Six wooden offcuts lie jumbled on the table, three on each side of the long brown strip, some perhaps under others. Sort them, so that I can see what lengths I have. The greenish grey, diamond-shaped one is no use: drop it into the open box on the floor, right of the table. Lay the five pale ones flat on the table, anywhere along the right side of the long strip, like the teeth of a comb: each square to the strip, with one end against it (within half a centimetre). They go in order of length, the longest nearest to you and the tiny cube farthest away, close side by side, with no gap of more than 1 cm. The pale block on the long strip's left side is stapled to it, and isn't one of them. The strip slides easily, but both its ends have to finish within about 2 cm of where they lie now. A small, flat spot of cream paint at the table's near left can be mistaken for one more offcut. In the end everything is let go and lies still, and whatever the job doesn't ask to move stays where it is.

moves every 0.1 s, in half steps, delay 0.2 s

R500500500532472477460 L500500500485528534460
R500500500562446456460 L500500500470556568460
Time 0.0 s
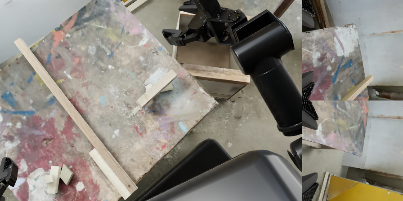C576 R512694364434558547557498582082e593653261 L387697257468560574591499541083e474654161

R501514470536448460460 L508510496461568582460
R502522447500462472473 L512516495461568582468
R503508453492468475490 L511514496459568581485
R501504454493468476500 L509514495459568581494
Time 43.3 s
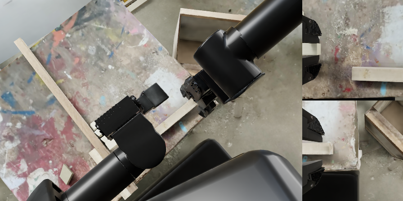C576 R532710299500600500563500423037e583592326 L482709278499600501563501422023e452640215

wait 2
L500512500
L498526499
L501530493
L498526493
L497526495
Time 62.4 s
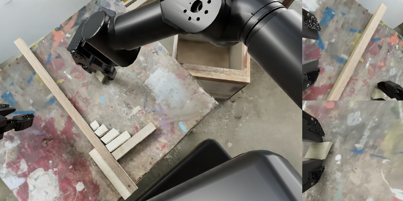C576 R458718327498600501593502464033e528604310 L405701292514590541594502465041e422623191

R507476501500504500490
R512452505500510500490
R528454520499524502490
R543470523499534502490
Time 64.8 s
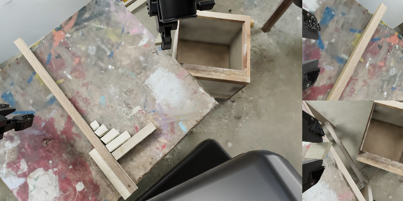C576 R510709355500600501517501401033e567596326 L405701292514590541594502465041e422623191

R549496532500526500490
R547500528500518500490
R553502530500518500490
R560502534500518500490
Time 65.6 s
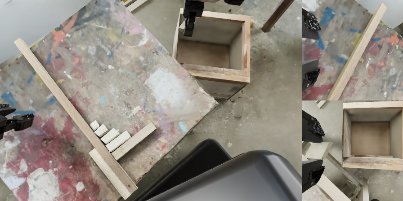C576 R531709366500600501489500401033e579597326 L405701292514590541594502465041e422623191

R558536530500512500490
R558540530498512499490
R563542531500514497490
R558544530501514498490
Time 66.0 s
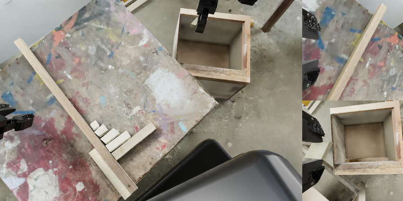C576 R542715372499600500481500402033e583599325 L405701292514590541594502465041e422623191

R555544527500512500490
R534526515500508500490
R513508506
R499500502500500500518
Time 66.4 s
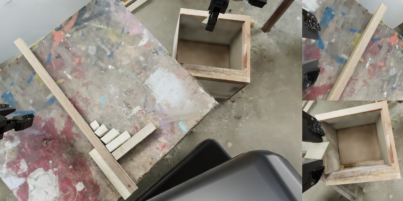C576 R553723378500600500473500404033e582604324 L405701292514590541594502465041e422623191

R499500502500500500518
R499500502500500500515
R500500503500500500506
hold
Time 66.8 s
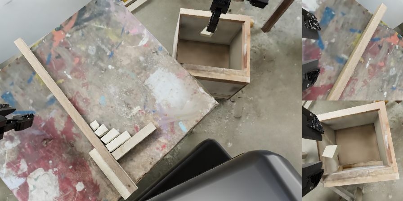C576 R554724378500600500472500404045e582604324 L405700292514590541594502465041e422623191

hold
hold
hold
R500478500
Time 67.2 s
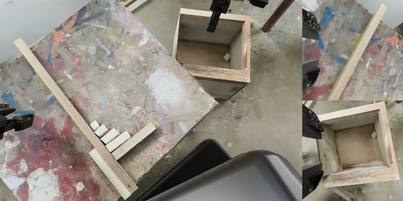C576 R554724378500600501472501404049e582604324 L405700292514590541594502465041e422623191

R501454498
R497428500
R493416499
R492408501
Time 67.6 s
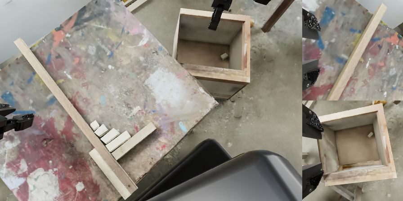C576 R554718378501600500472500404049e585600324 L405700292514590541594502465041e422623191

R492408501
R494444501
R493480499
R498500496
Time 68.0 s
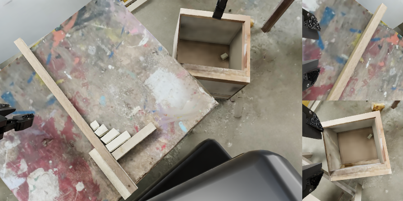C576 R554701378500600501472501404049e591592325 L405700292514590541594502465041e422623191

hold
hold
hold
hold
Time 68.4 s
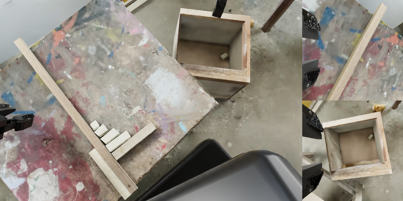C576 R554700378500600501472501404049e592591325 L405700292514590541594502465041e422623191

hold
hold
hold
hold
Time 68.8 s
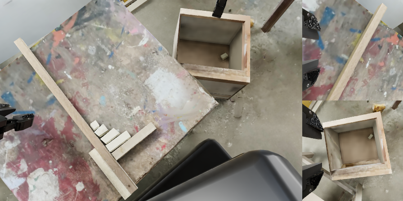C576 R554700378500600501472501404049e592591325 L405700292514590541594502465041e422623191

hold
hold
hold
hold
